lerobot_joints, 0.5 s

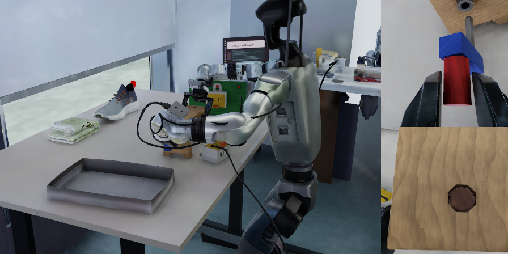R joints -77 -40 58 43 29 2 81, 337 -51 89, -12 65 -75, 98 19 1, 73. L joints -18 69 -3 24 -24 -31 -69, 287 235 101, 43 -70 -57, -87 -14 -48, 18. Camera -339 1240 549, 45 -83 -33, -88 -47 0
{"right_j1.pos": -76.9, "right_j2.pos": -40.0, "right_j3.pos": 58.0, "right_j4.pos": 43.4, "right_j5.pos": 28.9, "right_j6.pos": 2.3, "right_j7.pos": 80.8, "right_grip.pos": 84, "left_j1.pos": -18.2, "left_j2.pos": 68.8, "left_j3.pos": -2.6, "left_j4.pos": 23.5, "left_j5.pos": -23.8, "left_j6.pos": -31.4, "left_j7.pos": -69.5, "left_grip.pos": 20}

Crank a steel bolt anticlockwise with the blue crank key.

{"right_j1.pos": -71.6, "right_j2.pos": -50.1, "right_j3.pos": 56.1, "right_j4.pos": 19.0, "right_j5.pos": 33.4, "right_j6.pos": 22.1, "right_j7.pos": 66.3, "right_grip.pos": 37, "left_j1.pos": -5.6, "left_j2.pos": 71.9, "left_j3.pos": 5.3, "left_j4.pos": 27.0, "left_j5.pos": -41.2, "left_j6.pos": -24.6, "left_j7.pos": -76.6, "left_grip.pos": 0}
